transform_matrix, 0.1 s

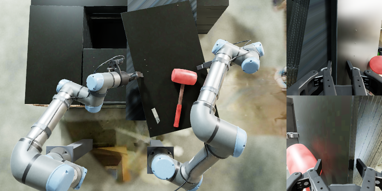R 531 -514 313, -20 82 -54, 15 -52 -84, 75. L 478 -174 349, 21 -63 -75, 18 -73 66, 36. Camera 277 -201 1653, 7 0 -100, 0 -100 0
right matrix: 0.968 0.153 -0.198 0.531 0.250 -0.523 0.815 -0.514 0.022 -0.839 -0.544 0.313; gripper: 0.075
left matrix: 0.961 0.182 0.208 0.478 0.273 -0.727 -0.629 -0.174 0.037 0.662 -0.749 0.349; gripper: 0.036

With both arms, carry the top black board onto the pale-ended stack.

right matrix: 0.971 0.148 -0.189 0.531 0.238 -0.524 0.818 -0.518 0.022 -0.839 -0.544 0.311; gripper: 0.076
left matrix: 0.961 0.181 0.209 0.478 0.273 -0.728 -0.629 -0.175 0.038 0.661 -0.749 0.349; gripper: 0.001
